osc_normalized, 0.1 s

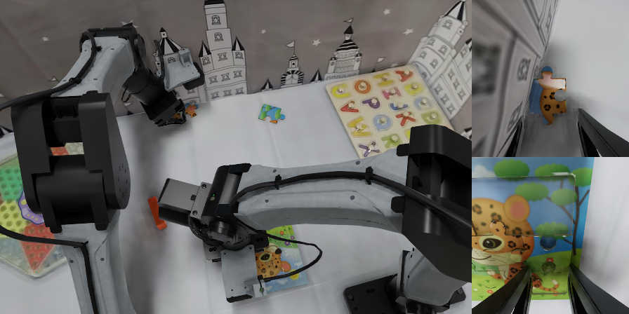R 154 31 19, 0 -2 -100, 5 100 -2, 38. L 463 82 28, 8 -37 -93, -96 -26 2, 55. Camera 7 67 684, 43 -11 -90, -25 -97 0

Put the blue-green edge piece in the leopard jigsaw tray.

[-0.002, -0.001, 0.002, 0.000, 0.000, 0.000, 0.47, 0.000, 0.000, 0.000, 0.000, 0.000, 0.000, -0.12]
